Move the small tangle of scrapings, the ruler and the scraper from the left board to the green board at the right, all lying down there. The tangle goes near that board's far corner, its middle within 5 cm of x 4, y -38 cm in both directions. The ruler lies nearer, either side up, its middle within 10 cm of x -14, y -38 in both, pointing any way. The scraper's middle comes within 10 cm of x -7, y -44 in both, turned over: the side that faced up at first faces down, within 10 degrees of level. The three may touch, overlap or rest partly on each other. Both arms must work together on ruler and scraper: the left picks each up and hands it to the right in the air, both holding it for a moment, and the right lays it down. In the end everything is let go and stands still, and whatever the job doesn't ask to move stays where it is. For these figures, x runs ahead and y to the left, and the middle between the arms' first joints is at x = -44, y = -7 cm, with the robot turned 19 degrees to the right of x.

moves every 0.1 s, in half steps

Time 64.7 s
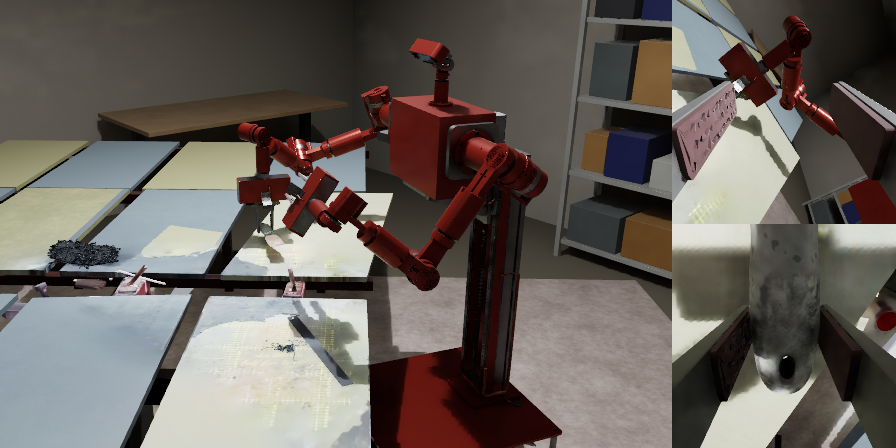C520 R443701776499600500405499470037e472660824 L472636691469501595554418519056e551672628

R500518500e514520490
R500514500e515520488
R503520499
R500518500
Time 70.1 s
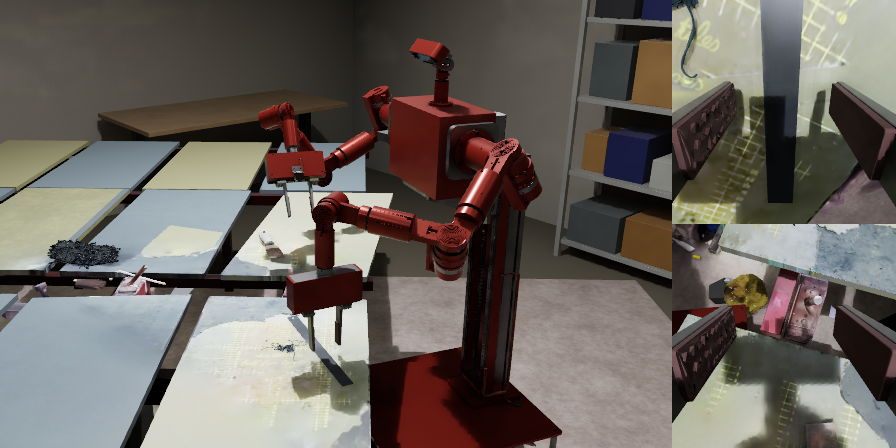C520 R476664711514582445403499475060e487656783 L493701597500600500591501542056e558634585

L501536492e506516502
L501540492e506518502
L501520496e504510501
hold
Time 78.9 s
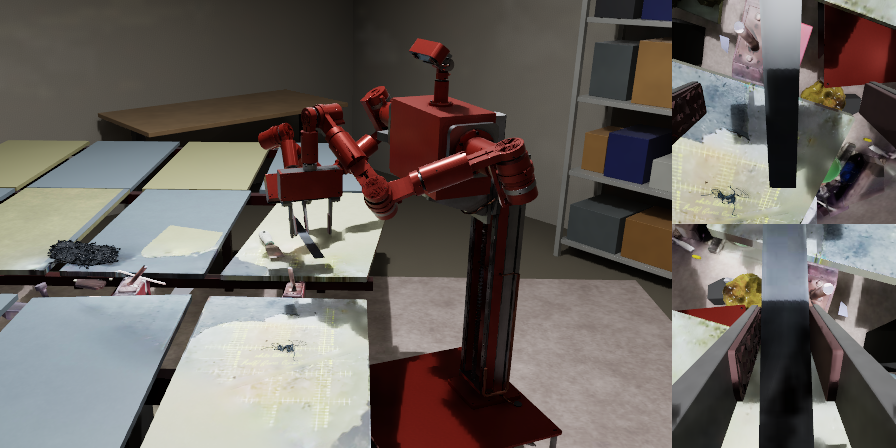C520 R475679712516581443403501474026e493667790 L483668684500600500597500525094e523625644

R460578651495504492490e512580613
R468590682497504497490e528584634
R484588696501504503490e539574644
R501578690507502505490e546556638
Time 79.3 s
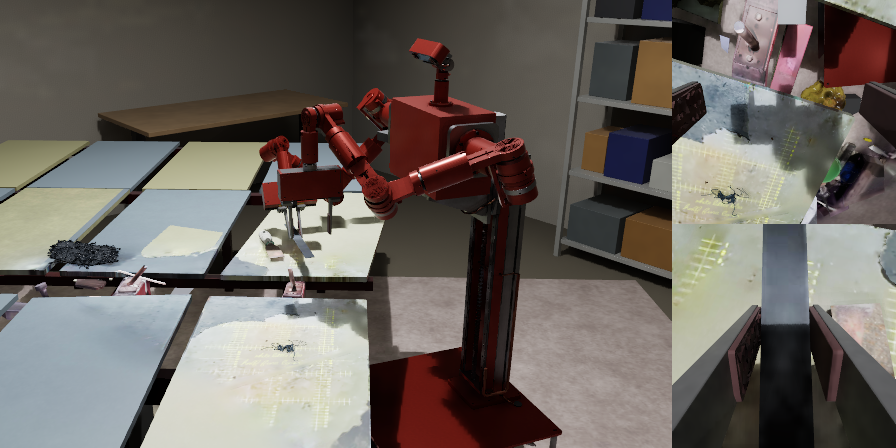C520 R470697751516580442403501476026e498682815 L483668684500600500597500525094e523625644

R511558653509500505490e541534609
R511534593507500505490e529518568
R506512536e510506525
R502502507
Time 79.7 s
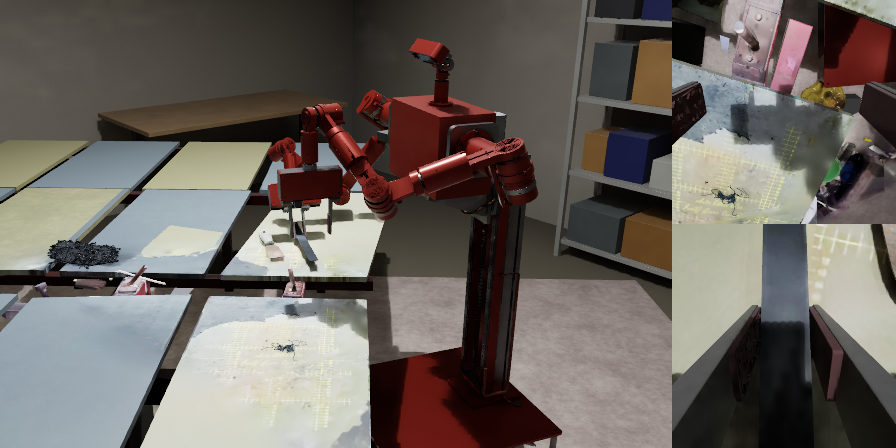C520 R471703768514583445403500476026e504687830 L483668684500600500597500525094e523625644

hold
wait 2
R500504500
R500510500499498497490
R500516500
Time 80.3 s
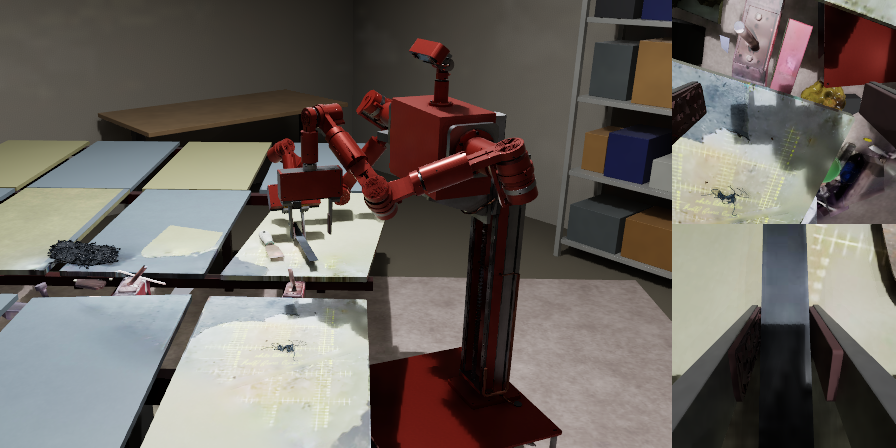C520 R471704768514582445403500475026e504687830 L483668684500600500597500525094e523625644

R500520500
R500516500
R500510500
R500504500500500500525
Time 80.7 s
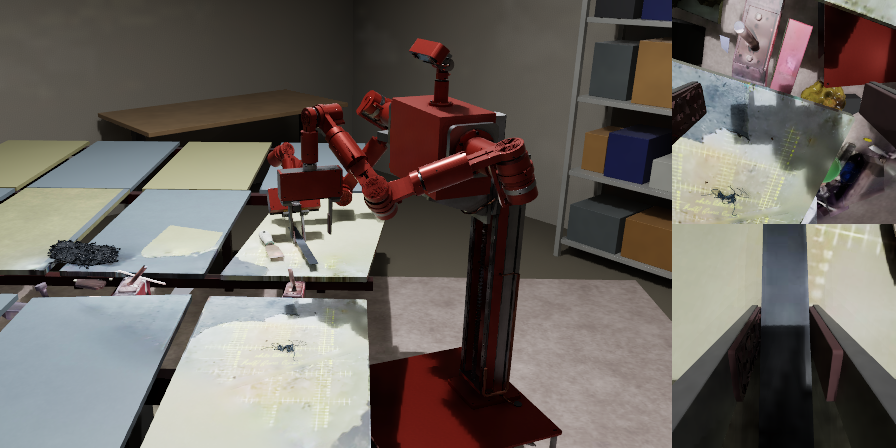C520 R471707768515582444403500475030e506688830 L483668684500600500597500525094e523625644

R500500500500500500524
R500500500500500500516
hold
hold
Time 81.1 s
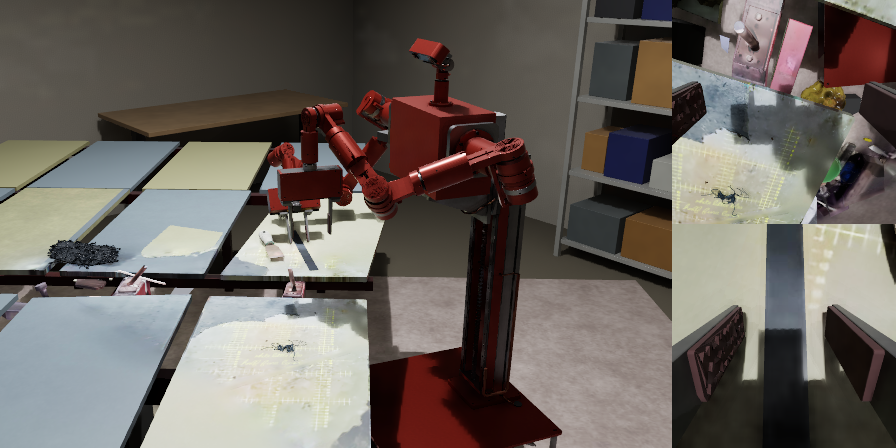C520 R471707768515582444403500475050e506688830 L483668684500600500597500525094e523625644

hold
R500494500
R500488500
R500476500
R500466500
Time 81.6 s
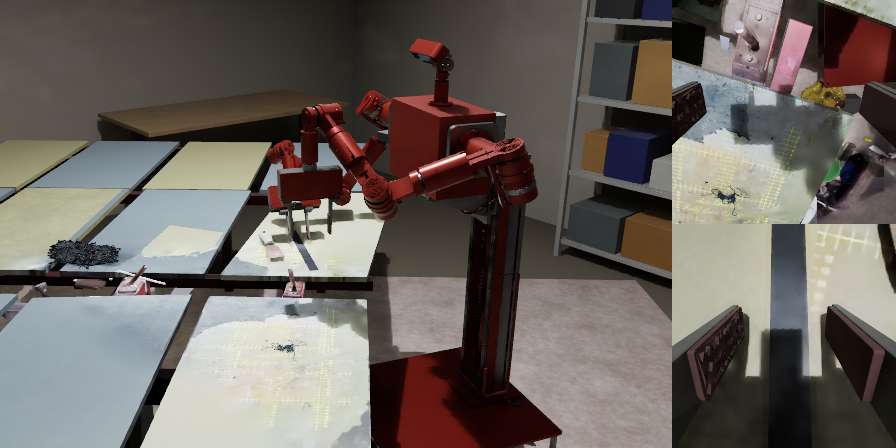C520 R471704768515582445403501475050e503686830 L483668684500600500597500525094e523625644

R493450519
R488438538
R488434545
R488434545
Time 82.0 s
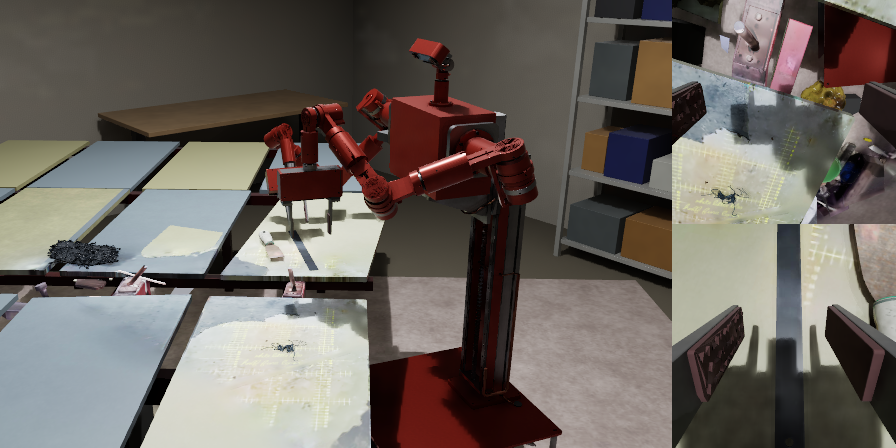C520 R470691775516582444403501475050e496682830 L483668684500600500597500525094e523625644

R491462524e470478519
R496490505e489492517
hold
hold
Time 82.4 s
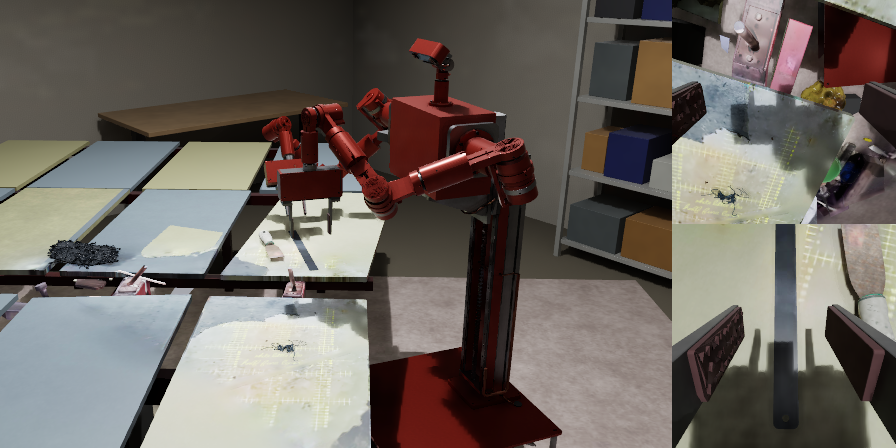C520 R468687777515582444403500475050e492679832 L483668684500600500597500525094e524626643

hold
L497508497506498500500e502510490
L487530489522490499500e510538465
L474558471539480497500e524572434
L462576446551470501500e543598409
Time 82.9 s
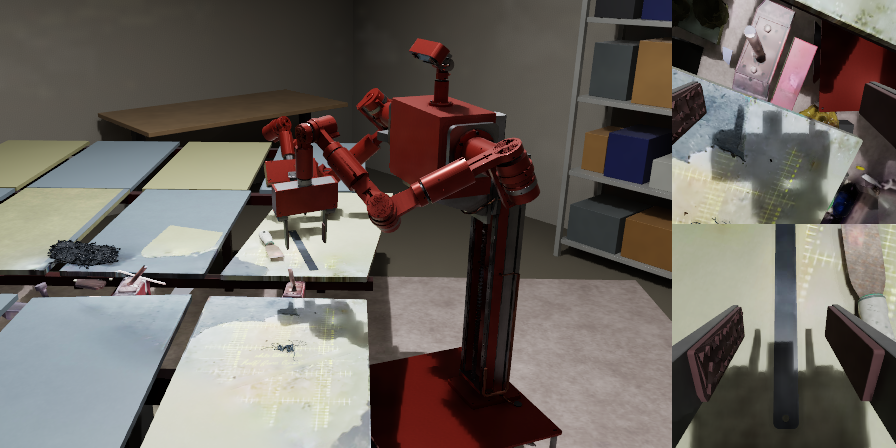C520 R468687777515582444403500475050e492679832 L478676680498598521594494535094e528636634

L455586413555458507500e570616394
L452590368550448514500e598620389
L462588322537442520500e620610392
L479576293523442523500e633592404
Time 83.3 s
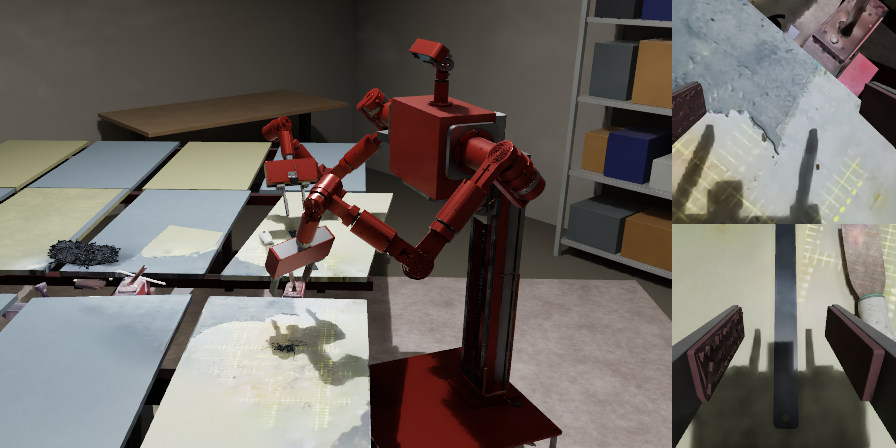C520 R468687777515582444403500475050e492679832 L469693649472584547575489565094e549659612

L501560281510446525500e634566419
L519540294500454523500e622544434
L528524336494466517500e596526452
L520510405494480511500e554510473
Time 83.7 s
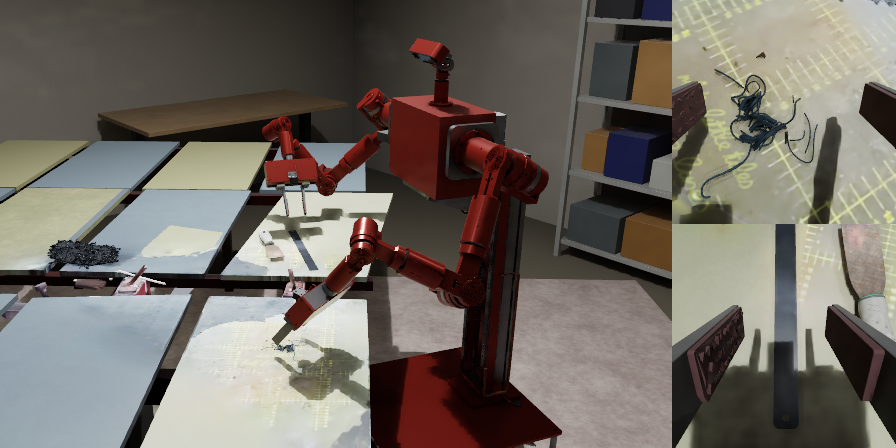C520 R468687777515582444403500475050e492679832 L472700610446577534553499585094e572668599

L509504465497492503500e520504490
L503502492
hold
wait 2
L498510499e499502502
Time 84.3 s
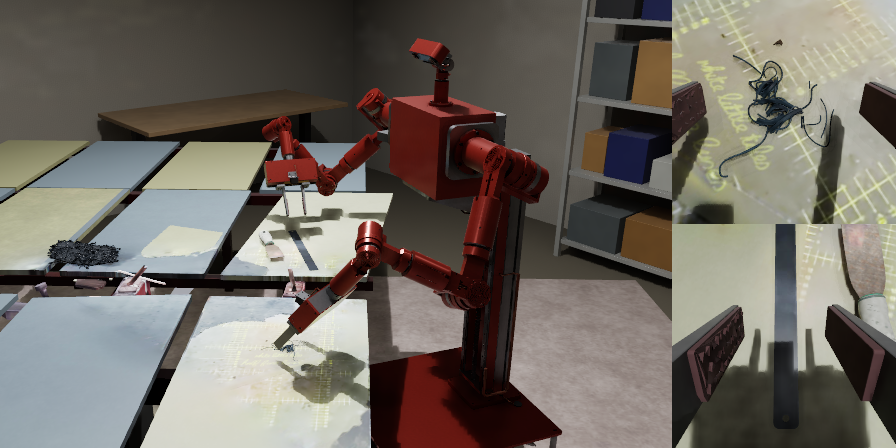C520 R468687777515582444403500475050e492679832 L473701607445577532551501586094e574669598

L498528499e504508508
L498532499e504510508
L500518500e501504504
hold
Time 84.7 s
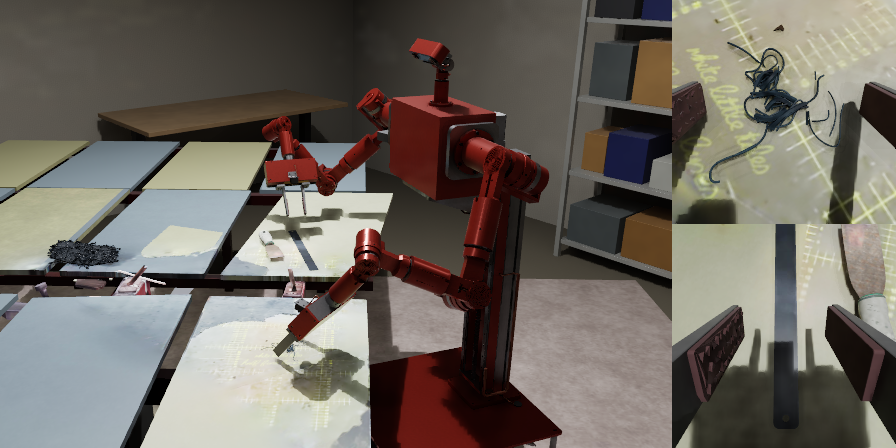C520 R468687777515582444403500475050e492679832 L472705607445577532551501586094e575670599

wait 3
L500502500
L500504500
L500504500
L500504500
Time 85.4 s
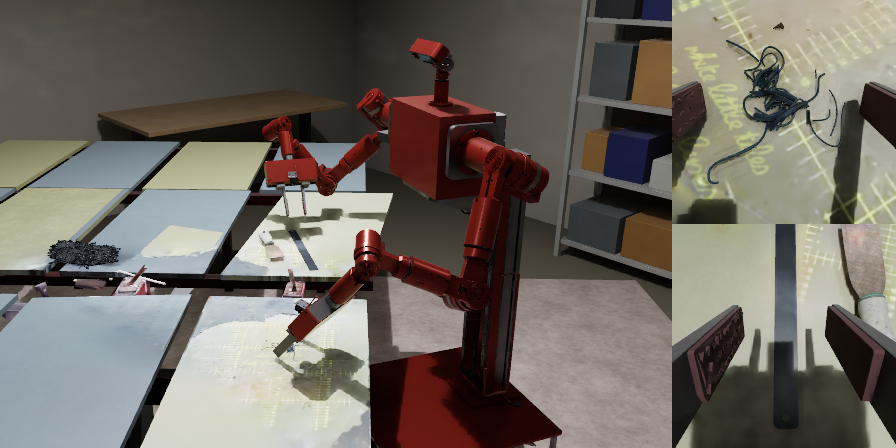C520 R468687777515582444403500475050e492679832 L472706607445577532551501586094e575671599

L500506500
L500506500
L500504500
L500504500
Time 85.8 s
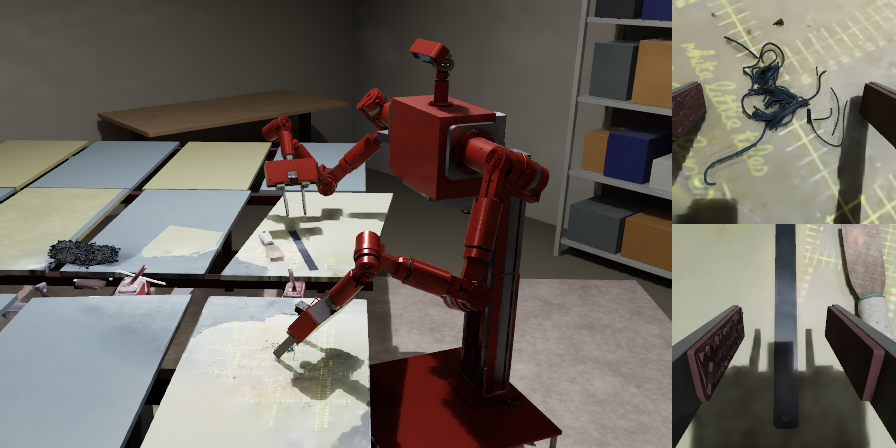C520 R468687777515582444403500475050e492679832 L472707607445577532551501586094e575671599

L500504500
L500506500
L500500500
L500500500
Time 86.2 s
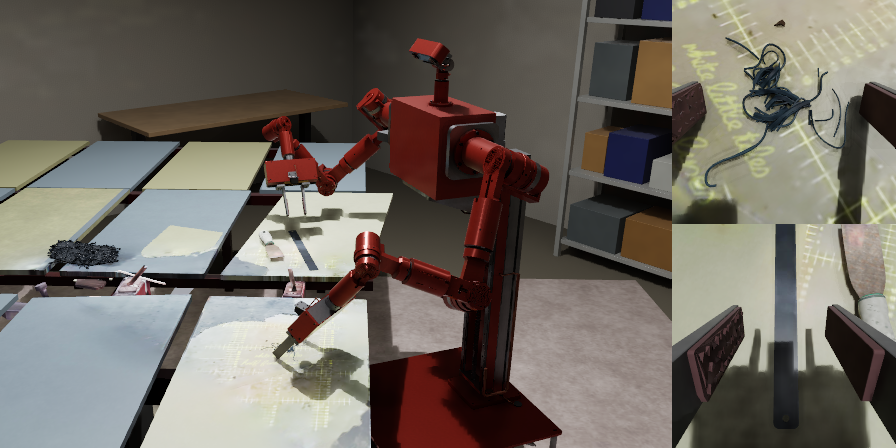C520 R468687777515582444403500475050e492679832 L472707607444577532551501586094e575671599

hold
L500500500
L503498499
hold
L500502500
L500504500
L502502501500500500495
L502502501500500500495
L500502500500500500495
L501500498500500500495
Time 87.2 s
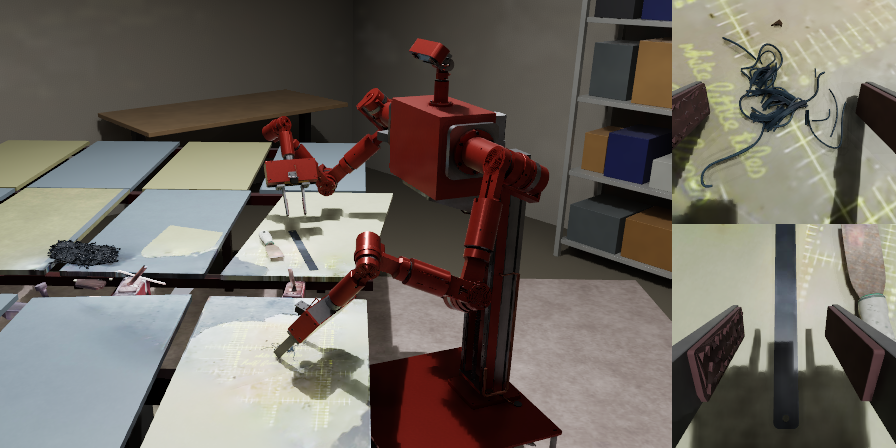C520 R468687777515582444403500475050e492679832 L472707607444576533551500586089e575671599

L501502498500500500495
L501502498500500500495
L500502500500500500495
L501502498500500500495
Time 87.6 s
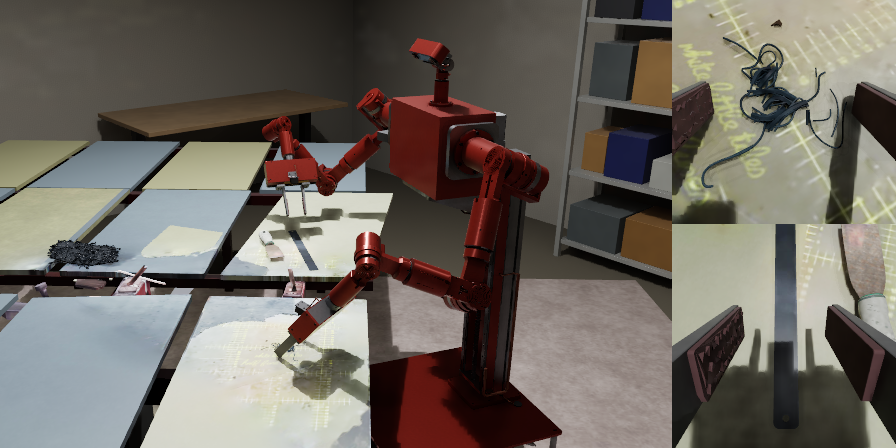C520 R468687777515582444403500475050e492679832 L472707608444576533551500586084e575671599

L501500498498500499495
L501500498498500499495
L499500497500500500495
L498502499500500500495
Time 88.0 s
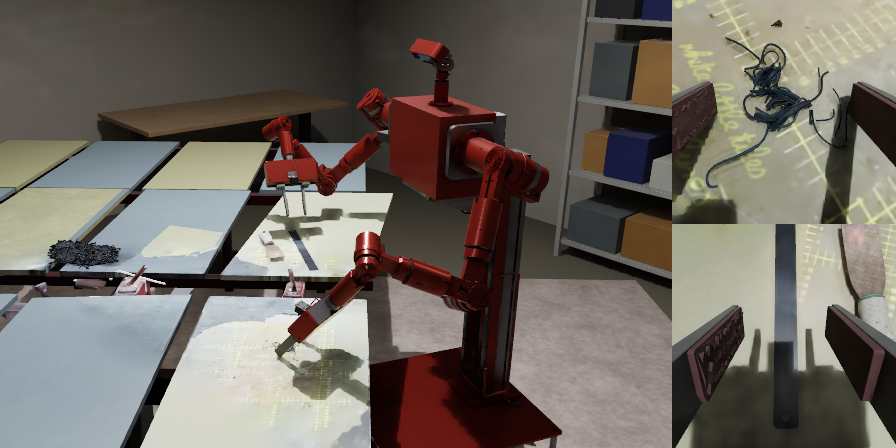C520 R468687777515582444403500475050e492679832 L472707607445577533551500586080e575671599

L500502500500500500495
L501500498500500500495
L501494498500500500507
L501490498
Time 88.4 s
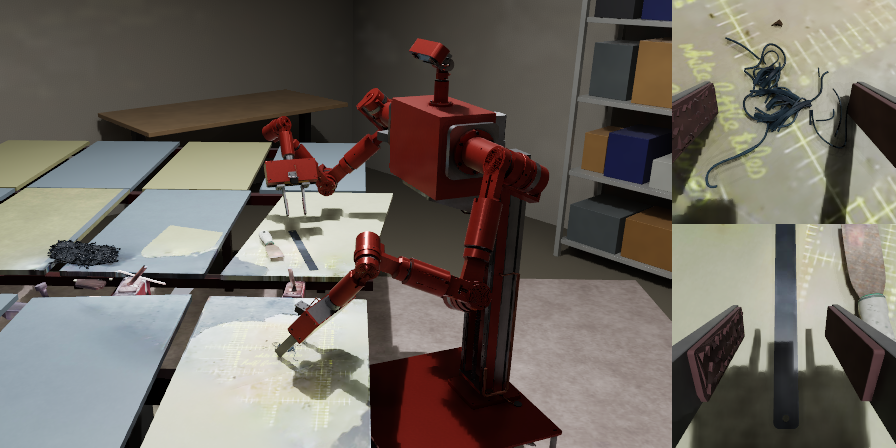C520 R468687777515582444403500475050e492679832 L472707607445577533551500586080e575671599

L500476500
L500466500
L492454523
L484446545
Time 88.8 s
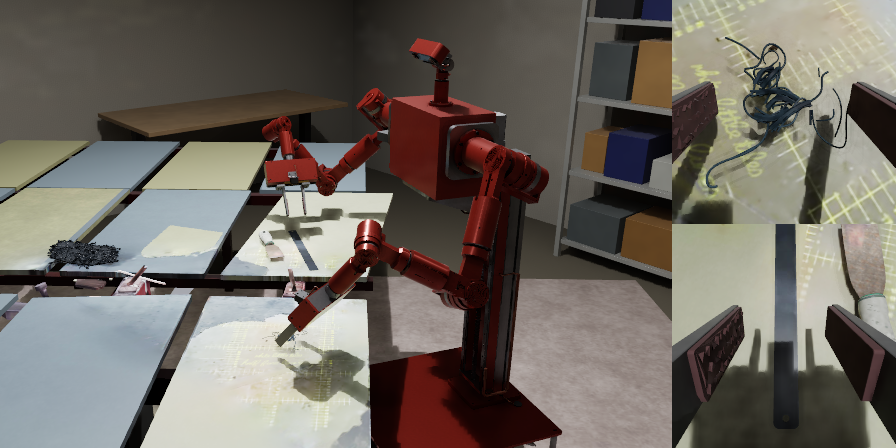C520 R468687777515582444403500475050e492679832 L472699610445577532551500586080e573669599

L481444553
L482444551
L490468528
L497492508
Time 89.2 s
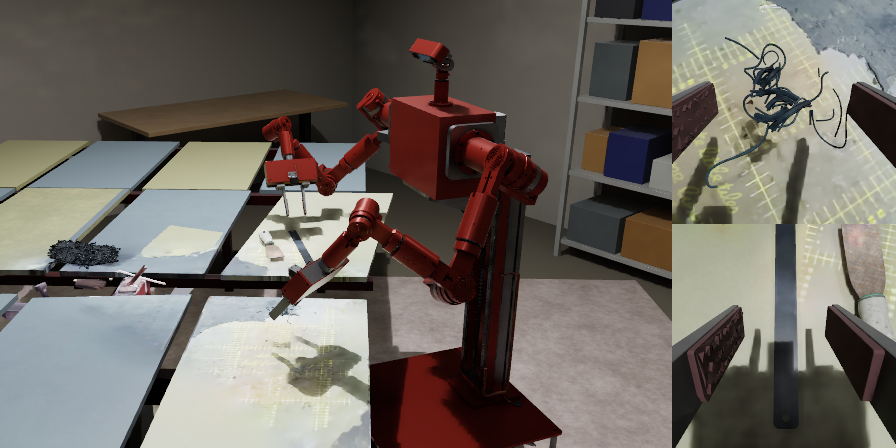C520 R468687777515582444403500475050e492679832 L468690619445577533552501586080e566667601

hold
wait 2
L492502510e494500504
L474508544506504500500e479498516
L451516589513510498500e459496530
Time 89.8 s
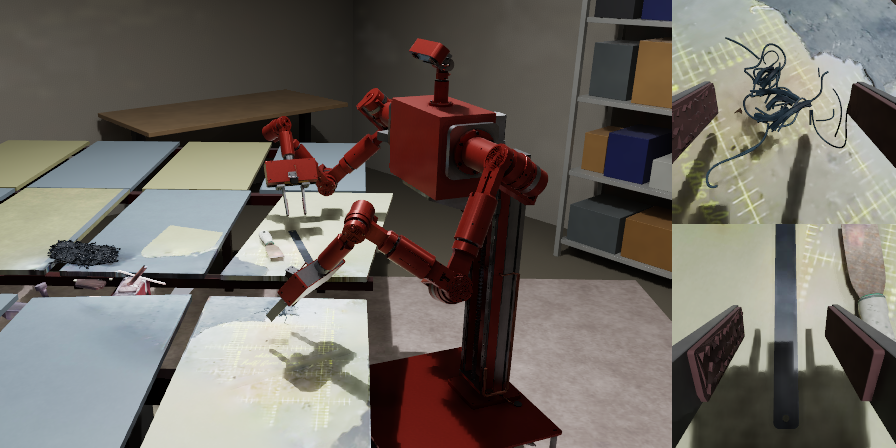C520 R468687777515582444403500475050e492679832 L465692625446576536553497585080e563667603

L432522629516512497500e441490547
L422522661516514497500e427484561
L423522689514518497500e420476573
L428516704511520498500e417466583
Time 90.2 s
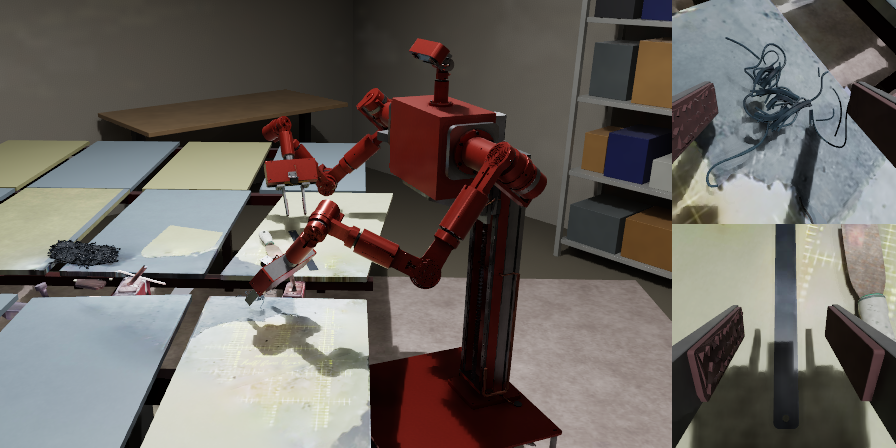C520 R468687777515582444403500475050e492679832 L451697656452573549561487578080e550664614

L438510707506518500500e421456588
L451506699499518504500e428450593
L463502684494518506500e436444594
L470498659491514507500e448440590
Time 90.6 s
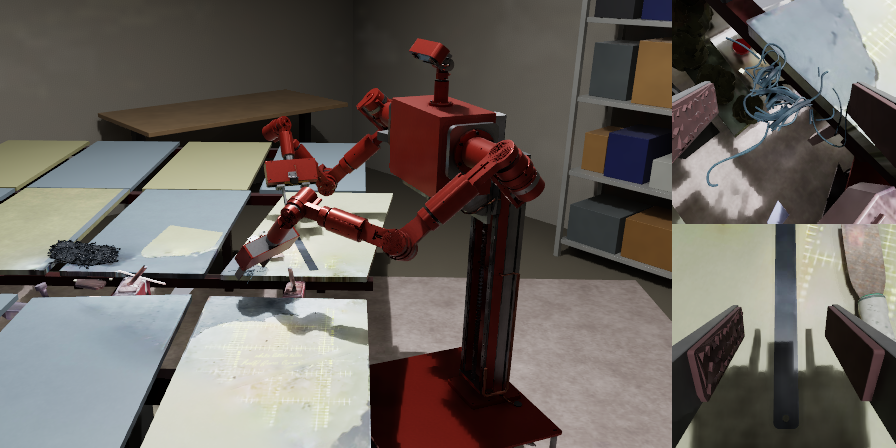C520 R468687777515582444403500475050e492679832 L439700703459573555572489569080e534652636

L477492634490512511500e459444583
L480488601490510511500e473452569
L484488573492508510500e482462555
L491492542495504507500e491476531
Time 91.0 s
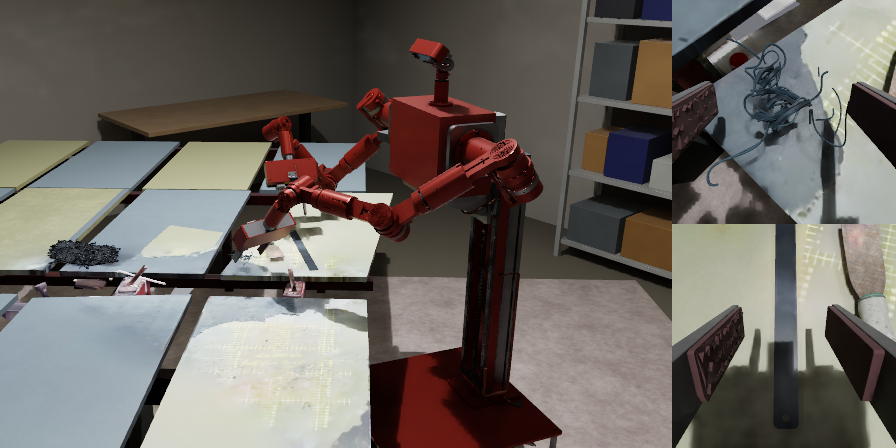C520 R468687777515582444403500475050e492679832 L435698722457573553576498564080e528643649

L497496514e497492509
hold
hold
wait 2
L500506500
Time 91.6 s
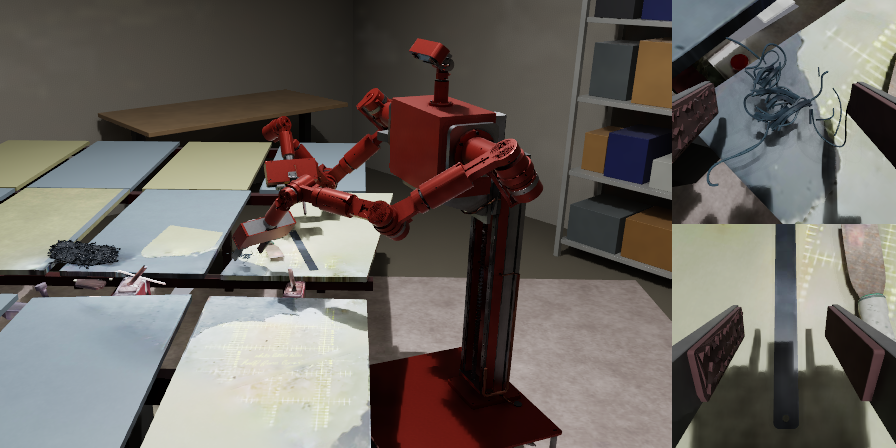C520 R468687777515582444403500475050e492679832 L435698723457573553577500564080e527643650

L502512501
L502518501
L500524500
L500526500
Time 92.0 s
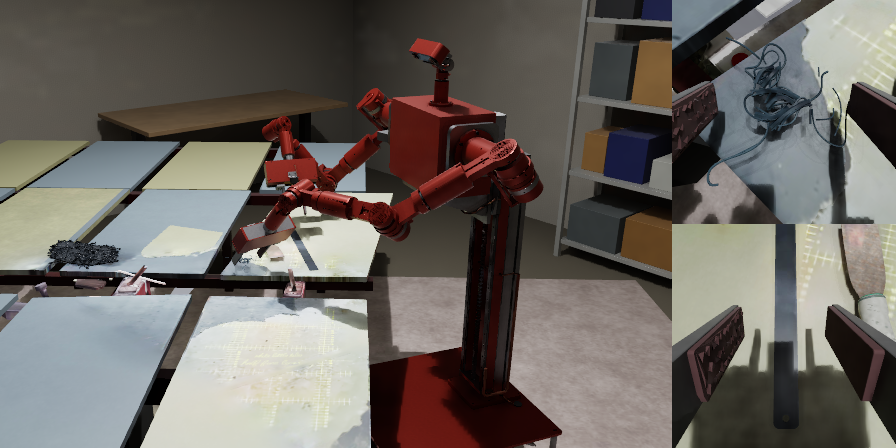C520 R468687777515582444403500475050e492679832 L434702723456573552577500564080e528644651

L500526500
L500522500e505512517
L502518501e505510515
L501512503
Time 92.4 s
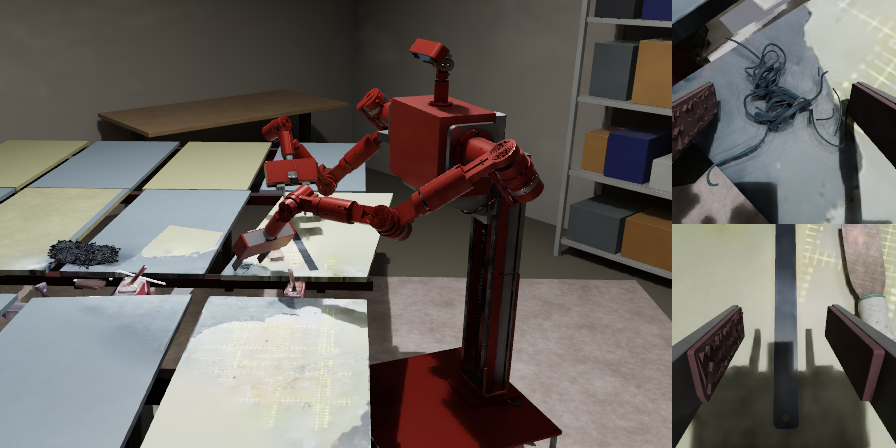C520 R468687777515582444403500475050e492679832 L434706723456573552577500564080e529646653

L500508500
L500504500498500499515
L500500500498500499515
L501500503500500500505
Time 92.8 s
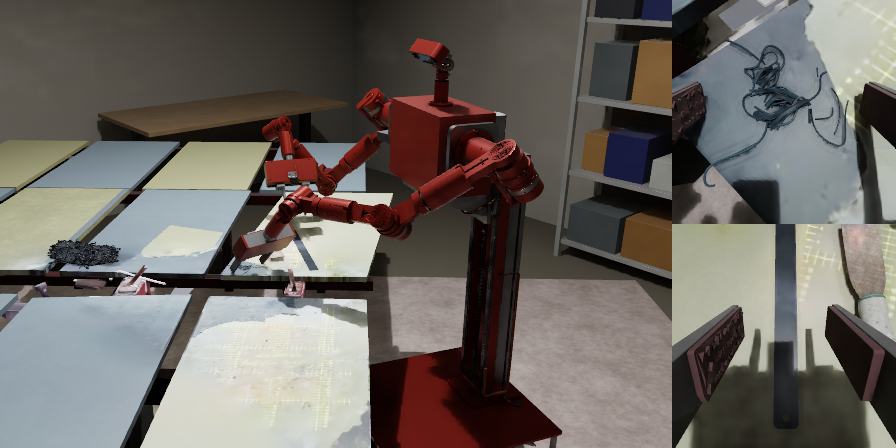C520 R468687777515582444403500475050e492679832 L434707723456573552577500564094e529645654

L500500500
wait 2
L500496500
L500488500
L500474500
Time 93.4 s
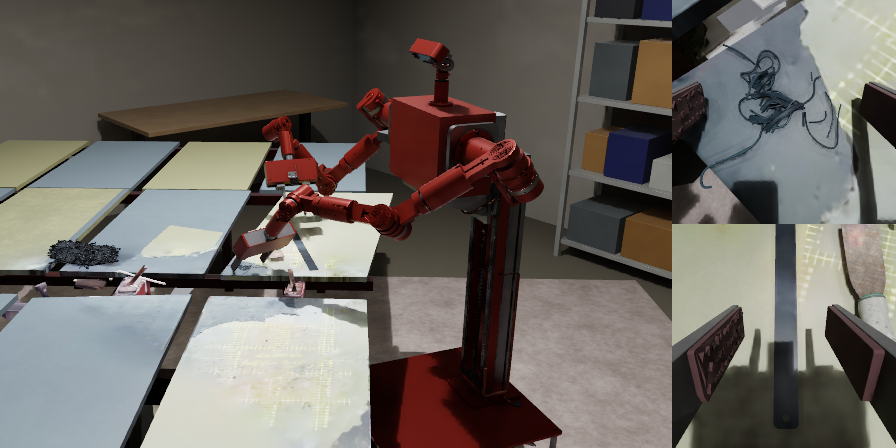C520 R468687777515582444403500475050e492679832 L435705724457573552577500564094e529645652

L500466500
L510446474
L521428448
L523426438
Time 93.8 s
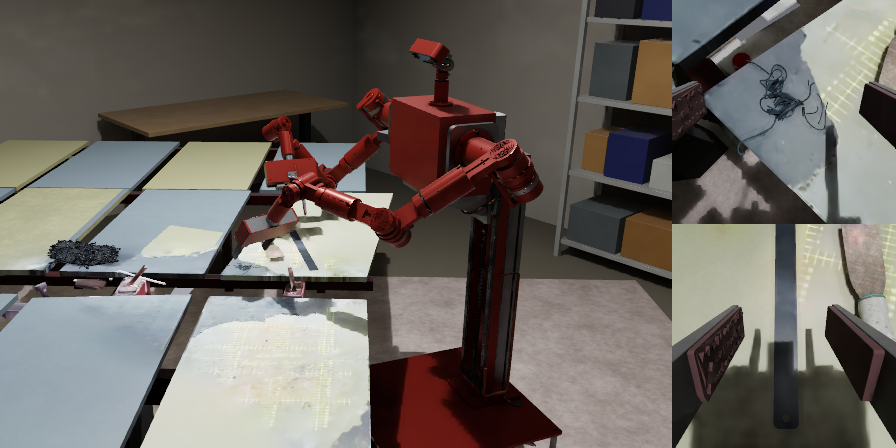C520 R468687777515582444403500475050e492679832 L438692717457573552577500564094e529645643

L522424440e507498441
L512456466e504502472
L502492490
hold
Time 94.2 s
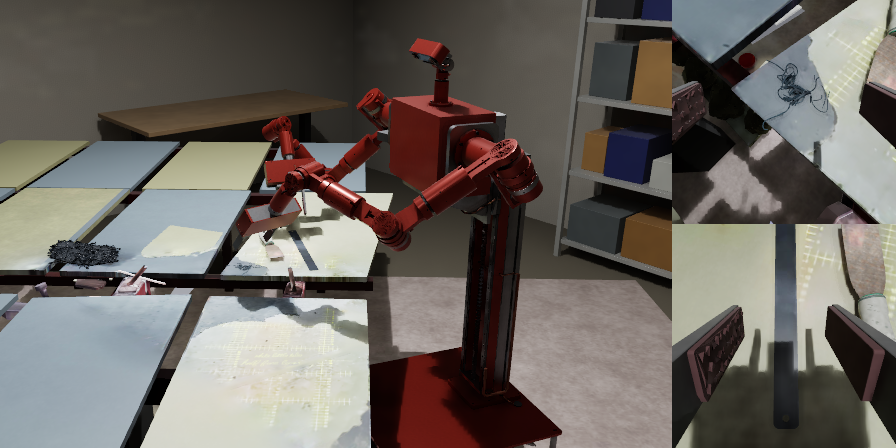C520 R468687777515582444403500475050e492679832 L439684710456573552577501564094e529644637

hold
hold
hold
hold
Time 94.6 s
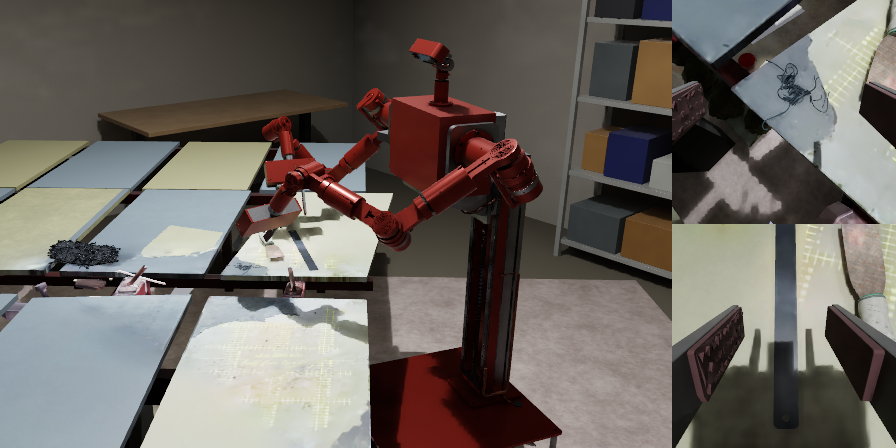C520 R468687777515582444403500475050e492679832 L439684710456573552577501564094e529644637

hold
hold
hold
hold
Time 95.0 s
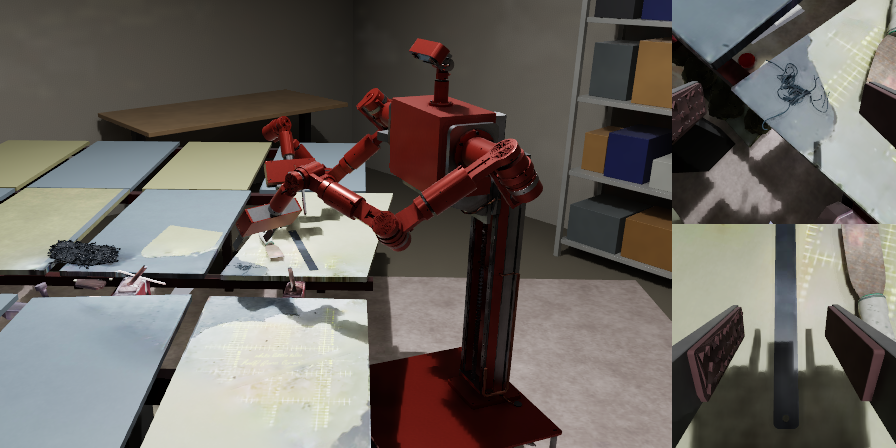C520 R468687777515582444403500475050e492679832 L439684710456573552577501564094e529644637

hold
hold
hold
hold
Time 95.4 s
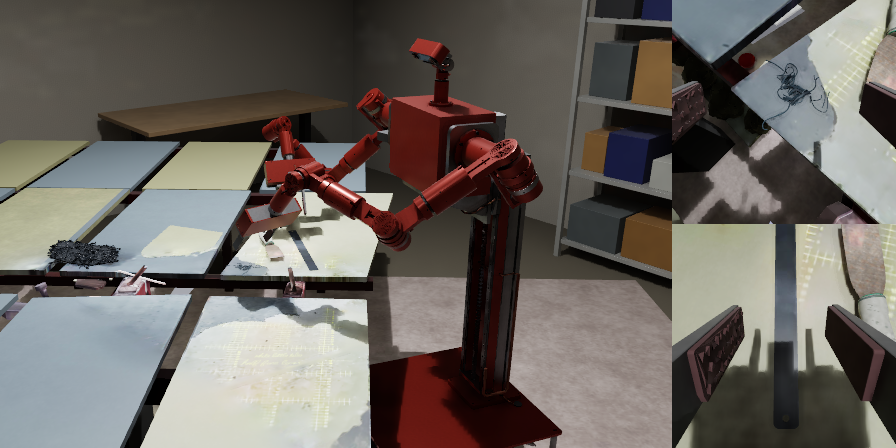C520 R468687777515582444403500475050e492679832 L439684710456573552577501564094e529644637

done
